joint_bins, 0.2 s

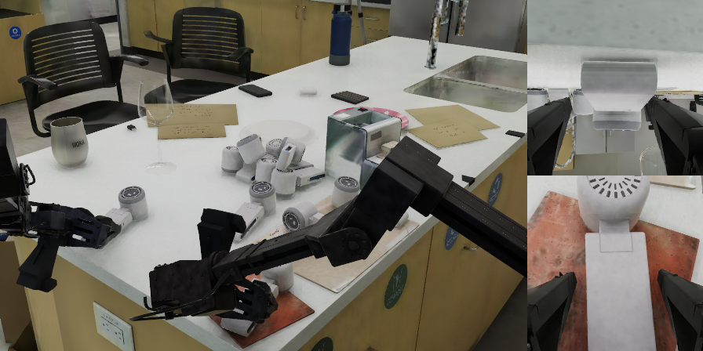R joints 56 65 -33 -58 80 116, 434 38 25, 60 -58 -55, -65 -76 10, 62. L joints 12 64 -30 100 -35 106, 683 304 30, 71 -44 -56, 54 84 1, 57. Camera -285 107 577, 90 -10 -42, -11 -99 0

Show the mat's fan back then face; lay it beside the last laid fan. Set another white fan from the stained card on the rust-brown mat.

129 112 132 134 135 114 255 130 109 145 130 123 120 254
